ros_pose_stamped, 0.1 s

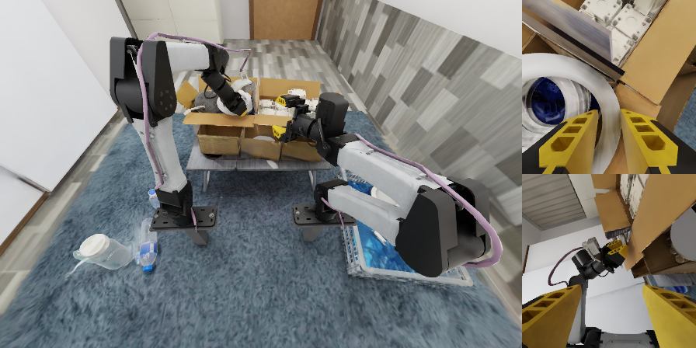R 250 -79 468, 72 69 -13, -25 8 -96, 79. L 382 46 401, 18 -51 -84, -89 -45 8, 28. Camera -248 -3 799, 61 -3 -79, -3 -100 2
right_pose: {position: {x: 0.2503, y: -0.0785, z: 0.4682}, orientation: {x: -0.652, y: 0.375, z: -0.186, w: 0.632}}
right_gripper: {position: 0.0790}
left_pose: {position: {x: 0.3823, y: 0.0463, z: 0.4015}, orientation: {x: 0.821, y: -0.495, z: 0.220, w: 0.179}}
left_gripper: {position: 0.0284}

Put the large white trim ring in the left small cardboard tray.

right_pose: {position: {x: 0.2503, y: -0.0785, z: 0.4681}, orientation: {x: -0.652, y: 0.375, z: -0.185, w: 0.632}}
right_gripper: {position: 0.0780}
left_pose: {position: {x: 0.3811, y: 0.0439, z: 0.4448}, orientation: {x: 0.822, y: -0.485, z: 0.227, w: 0.193}}
left_gripper: {position: 0.0214}
